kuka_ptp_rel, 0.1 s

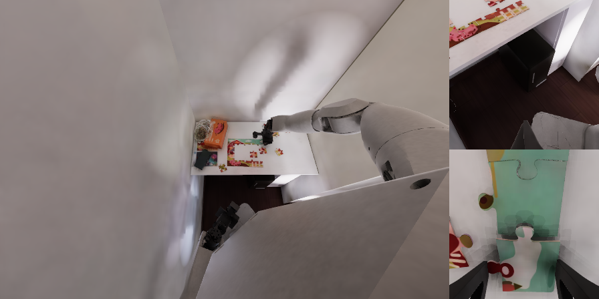R joints -36 -54 90 51 -33 -20 32, 417 -561 21, -1 1 -100, 77 -64 -2, 53. L joints -17 34 -49 -109 -7 18 21, 201 -66 181, 20 -75 -63, -97 -25 -1, 0. Torso joints -36. Base. Head -38 65. Camera 183 7 983, 34 -27 -90, -62 -79 0

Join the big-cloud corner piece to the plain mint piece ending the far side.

R: PTP_REL {A1 0.02, A2 0.26, A3 0.01, A4 -0.43, A5 0.00, A6 0.23, A7 0.00}
R: GRIP(47.6)
